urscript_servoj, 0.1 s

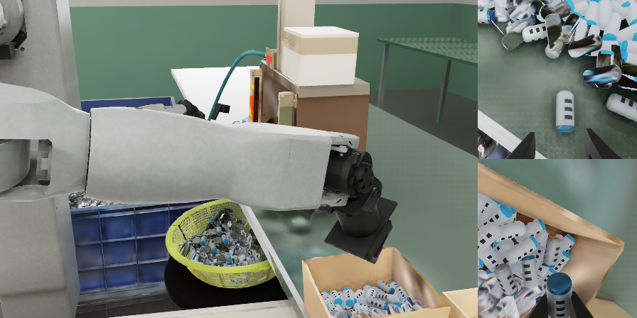R joints -40 -74 51 84 18 27 46, 632 -501 119, 43 30 -85, 70 48 53, 14. L joints -9 0 -4 -115 32 45 -55, 526 277 41, 64 43 -64, 56 -83 0, 32. Camera 297 -1098 527, 18 92 -35, 98 -19 0
servoj([-0.6960, -1.2867, 0.8820, 1.4658, 0.3072, 0.4792, 0.7956]) # right
rq_move(216) # right
servoj([-0.1488, -0.0072, -0.0634, -2.0147, 0.5643, 0.7871, -0.9671]) # left
rq_move(165) # left

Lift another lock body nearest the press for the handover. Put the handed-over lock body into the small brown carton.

servoj([-0.6910, -1.2885, 0.8832, 1.4683, 0.3128, 0.4815, 0.7823]) # right
rq_move(255) # right
servoj([-0.1455, -0.0260, -0.0540, -2.0015, 0.5438, 0.7924, -0.9332]) # left
rq_move(160) # left
